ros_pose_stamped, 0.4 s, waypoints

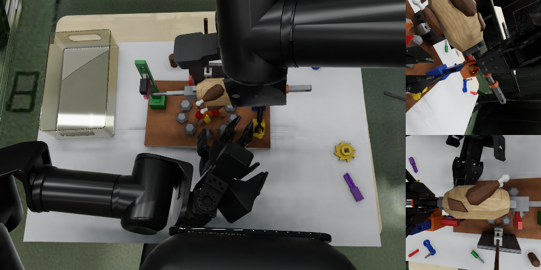R 417 -64 195, -2 -16 -99, 100 -3 -2, 13. L 369 -28 108, 85 -39 -35, -48 -84 -24, 20. Camera 137 8 821, 29 6 -96, 1 -100 -6
right_pose: {position: {x: 0.4167, y: -0.0639, z: 0.1954}, orientation: {x: 0.715, y: 0.694, z: -0.065, w: 0.052}}
right_gripper: {position: 0.0126}
left_pose: {position: {x: 0.3692, y: -0.0280, z: 0.1079}, orientation: {x: 0.774, y: -0.277, z: 0.568, w: 0.050}}
left_gripper: {position: 0.0201}

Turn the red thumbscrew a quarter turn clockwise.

right_pose: {position: {x: 0.4178, y: -0.0651, z: 0.1976}, orientation: {x: 0.712, y: 0.697, z: -0.036, w: 0.081}}
right_gripper: {position: 0.0000}
left_pose: {position: {x: 0.3734, y: -0.0279, z: 0.1050}, orientation: {x: 0.757, y: -0.278, z: 0.590, w: 0.042}}
left_gripper: {position: 0.0206}
